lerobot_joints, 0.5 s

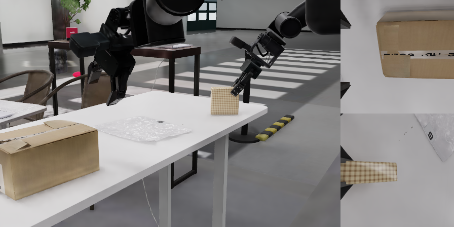R joints -27 -66 64 -90 -51 16 11, 410 -331 90, 45 37 -82, 64 -77 0, 24. L joints 0 60 -31 -121 142 -39 47, 419 318 185, 53 -4 -85, 85 -6 53, 75. Camera -291 961 373, 59 -77 -25, -79 -61 0
{"right_j1.pos": -26.7, "right_j2.pos": -65.6, "right_j3.pos": 64.0, "right_j4.pos": -89.8, "right_j5.pos": -51.4, "right_j6.pos": 16.4, "right_j7.pos": 11.0, "right_grip.pos": 22, "left_j1.pos": -0.3, "left_j2.pos": 60.2, "left_j3.pos": -30.7, "left_j4.pos": -120.9, "left_j5.pos": 142.0, "left_j6.pos": -38.6, "left_j7.pos": 46.9, "left_grip.pos": 70}

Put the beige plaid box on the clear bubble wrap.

{"right_j1.pos": -27.5, "right_j2.pos": -71.4, "right_j3.pos": 62.6, "right_j4.pos": -99.4, "right_j5.pos": -55.0, "right_j6.pos": 20.5, "right_j7.pos": 8.6, "right_grip.pos": 16, "left_j1.pos": -0.3, "left_j2.pos": 60.2, "left_j3.pos": -30.7, "left_j4.pos": -120.9, "left_j5.pos": 142.0, "left_j6.pos": -38.6, "left_j7.pos": 46.9, "left_grip.pos": 71}
